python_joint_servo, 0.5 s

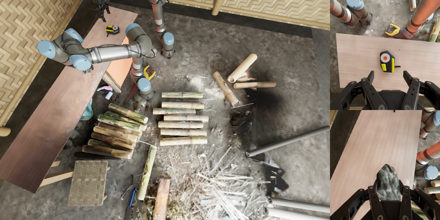R joints -203 -77 -80 -124 75 -230, -343 -448 463, -10 32 -94, 95 31 0, 62. L joints -204 -98 -49 -122 88 -135, -395 -28 533, 0 0 -100, 17 -99 0, 87. Camera 394 -732 1230, -11 26 -96, 92 39 0
right.servo_j([-3.544, -1.350, -1.395, -2.164, 1.311, -4.018])
right.gripper.move(0.062)
left.servo_j([-3.562, -1.715, -0.863, -2.128, 1.542, -2.349])
left.gripper.move(0.087)

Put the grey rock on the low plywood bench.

right.servo_j([-3.555, -1.329, -1.492, -2.086, 1.309, -4.030])
right.gripper.move(0.088)
left.gripper.move(0.088)
